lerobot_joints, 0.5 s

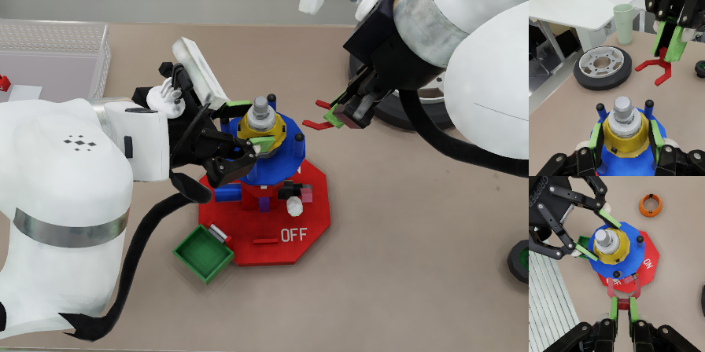R joints 62 -28 -25 -133 5 126 -25, 382 -82 283, 8 42 -91, 89 -44 -12, 11. L joints -41 -22 -7 -145 -106 168 114, 390 17 236, 43 -75 -50, -87 -49 -1, 51. Camera -13 -8 861, 47 2 -88, 2 -100 -1
{"right_j1.pos": 62.4, "right_j2.pos": -27.6, "right_j3.pos": -24.9, "right_j4.pos": -132.6, "right_j5.pos": 4.9, "right_j6.pos": 126.4, "right_j7.pos": -24.7, "right_grip.pos": 14, "left_j1.pos": -40.9, "left_j2.pos": -22.2, "left_j3.pos": -7.2, "left_j4.pos": -145.4, "left_j5.pos": -106.4, "left_j6.pos": 168.3, "left_j7.pos": 113.9, "left_grip.pos": 61}

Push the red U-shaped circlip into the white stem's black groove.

{"right_j1.pos": 69.3, "right_j2.pos": -26.6, "right_j3.pos": -29.6, "right_j4.pos": -134.8, "right_j5.pos": 7.1, "right_j6.pos": 135.0, "right_j7.pos": -42.5, "right_grip.pos": 0, "left_j1.pos": -40.9, "left_j2.pos": -22.2, "left_j3.pos": -7.2, "left_j4.pos": -145.4, "left_j5.pos": -106.4, "left_j6.pos": 168.3, "left_j7.pos": 113.9, "left_grip.pos": 13}
